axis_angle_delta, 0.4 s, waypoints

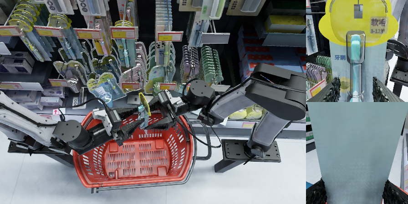R 46 -2 587, -41 91 1, 91 41 -2, 57. L 38 19 636, 50 -87 5, -87 -50 1, 38. Camera -206 -25 1222, 45 0 -90, 3 -100 2

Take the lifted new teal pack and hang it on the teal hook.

right position: 0.0 0.0 -0.1; gripper: 5.2
left position: 0.0 -0.2 -0.1; rotation: 0.87 0.08 0.49 0.3; gripper: 0.0
